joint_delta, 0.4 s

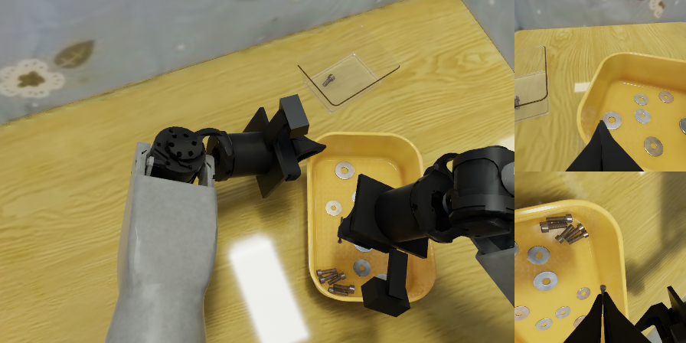R joints 20 -11 16 127 78 27 79, 352 -72 92, 30 33 -89, 60 66 45, 2. L joints 15 15 -34 -82 -3 2 73, 472 -109 75, -21 -89 -40, -97 23 -2, 0. Camera 263 109 662, 35 -20 -92, -50 -87 0

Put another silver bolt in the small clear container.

R505501501508510494494498 L499502494504493510501500
